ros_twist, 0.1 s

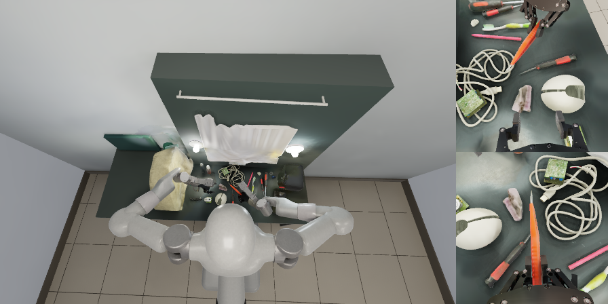R 298 -47 89, 43 50 -75, 73 -68 -3, 11. L 327 131 123, -3 -68 -73, -99 12 -7, 49. Camera 40 7 1332, 41 3 -91, 4 -100 -1

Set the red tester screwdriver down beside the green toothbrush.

right_twist: {linear: {x: -0.049, y: -0.029, z: -0.032}, angular: {x: 0.04, y: 0.08, z: -0.70}}
right_gripper: {position: 0.000}
left_twist: {linear: {x: -0.053, y: 0.069, z: -0.008}, angular: {x: 0.30, y: 0.03, z: 0.13}}
left_gripper: {position: 0.050}
